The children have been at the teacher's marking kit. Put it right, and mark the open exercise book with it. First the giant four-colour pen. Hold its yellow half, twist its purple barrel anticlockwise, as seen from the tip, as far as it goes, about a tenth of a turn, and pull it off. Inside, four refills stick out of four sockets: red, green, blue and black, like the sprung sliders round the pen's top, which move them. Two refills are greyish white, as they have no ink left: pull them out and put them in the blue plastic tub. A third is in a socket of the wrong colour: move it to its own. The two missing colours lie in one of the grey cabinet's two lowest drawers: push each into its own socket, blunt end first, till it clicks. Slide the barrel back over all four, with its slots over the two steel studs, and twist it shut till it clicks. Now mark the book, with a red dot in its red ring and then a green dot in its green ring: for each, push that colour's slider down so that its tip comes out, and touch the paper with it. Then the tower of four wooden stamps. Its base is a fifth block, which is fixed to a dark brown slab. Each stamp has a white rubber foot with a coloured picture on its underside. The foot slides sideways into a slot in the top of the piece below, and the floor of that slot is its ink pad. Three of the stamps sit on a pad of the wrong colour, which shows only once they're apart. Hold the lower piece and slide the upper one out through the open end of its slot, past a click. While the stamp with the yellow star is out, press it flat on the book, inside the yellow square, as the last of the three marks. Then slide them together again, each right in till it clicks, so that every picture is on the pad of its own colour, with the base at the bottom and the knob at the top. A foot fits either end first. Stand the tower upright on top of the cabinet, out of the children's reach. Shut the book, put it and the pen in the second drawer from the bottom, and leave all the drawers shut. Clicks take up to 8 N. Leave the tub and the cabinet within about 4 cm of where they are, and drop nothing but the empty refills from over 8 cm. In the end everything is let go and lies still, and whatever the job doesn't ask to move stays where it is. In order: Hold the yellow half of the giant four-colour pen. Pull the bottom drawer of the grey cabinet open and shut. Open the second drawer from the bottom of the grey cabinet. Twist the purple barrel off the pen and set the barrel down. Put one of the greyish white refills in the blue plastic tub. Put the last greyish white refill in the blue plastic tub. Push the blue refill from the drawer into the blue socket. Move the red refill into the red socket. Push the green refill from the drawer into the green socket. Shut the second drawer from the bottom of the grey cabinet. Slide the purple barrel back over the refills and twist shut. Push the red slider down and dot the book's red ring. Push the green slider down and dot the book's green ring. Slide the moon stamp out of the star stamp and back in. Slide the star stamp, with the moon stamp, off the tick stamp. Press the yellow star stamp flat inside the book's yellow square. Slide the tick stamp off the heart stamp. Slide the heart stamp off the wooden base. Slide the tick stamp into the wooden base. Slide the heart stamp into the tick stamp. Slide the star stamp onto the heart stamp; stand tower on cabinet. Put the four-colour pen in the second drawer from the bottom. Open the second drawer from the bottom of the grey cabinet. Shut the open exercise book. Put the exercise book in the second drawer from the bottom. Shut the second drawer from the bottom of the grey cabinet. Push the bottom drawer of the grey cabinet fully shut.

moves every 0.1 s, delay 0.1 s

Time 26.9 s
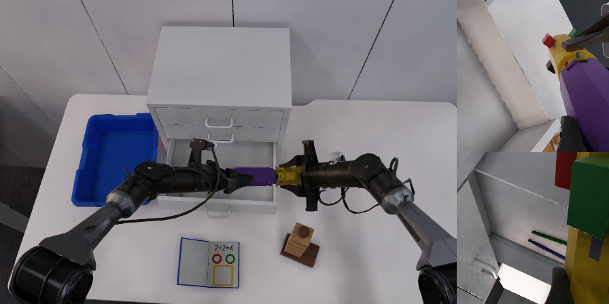C562 R533700335434569529502540408044 L506685332586548519550428453044

R526519507 L468483491
R525519506 L470483490
R517514504 L482487491
R510511502 L492492492
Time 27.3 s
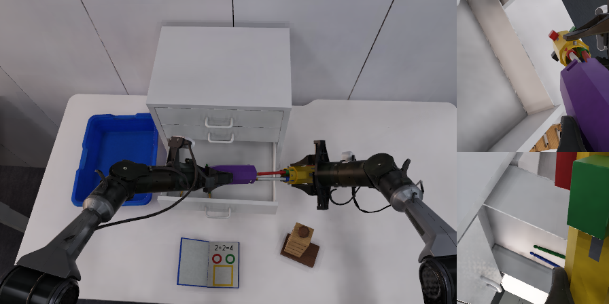C562 R541703337434569529501540408044 L495680331585548521552428454044

R506508501 L499495492
R504508501497502500490 L502495492500503500490
R503508501497502500490 L502495493500503500490
R503508501497502500490 L502495493500503499490
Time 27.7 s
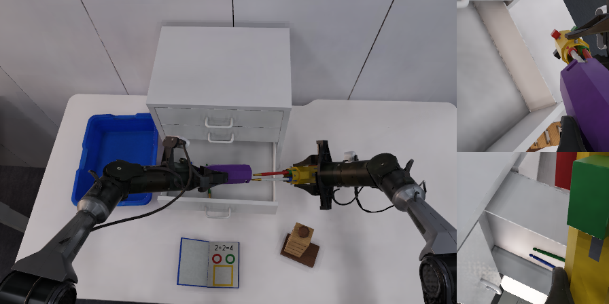C562 R542704337434569529502540408044 L494680331585549521553428454044

R503506501 L502495495
R503504501 L502496497
R502502501 L501498499
hold
